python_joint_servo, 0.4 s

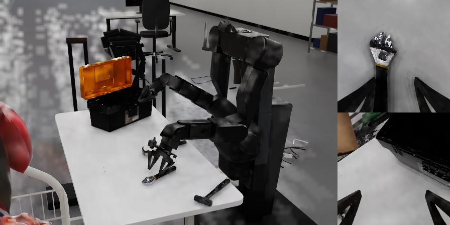R joints -8 -8 -10 -115 -6 -17 68, 445 -232 162, 79 -2 -61, -32 -87 -38, 99. L joints 21 1 1 76 -3 26 -59, 530 270 27, 54 26 -80, 46 -89 2, 60. Camera 980 1692 822, -32 -88 -34, -94 34 0
right.servo_j([-0.133, -0.137, -0.166, -2.005, -0.108, -0.290, 1.192])
right.gripper.move(0.099)
left.servo_j([0.367, 0.019, 0.023, 1.321, -0.058, 0.461, -1.038])
left.gripper.move(0.060)

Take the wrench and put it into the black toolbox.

right.servo_j([-0.139, -0.139, -0.164, -2.006, -0.103, -0.292, 1.197])
left.servo_j([0.353, 0.006, 0.026, 1.336, -0.069, 0.469, -1.030])
left.gripper.move(0.062)
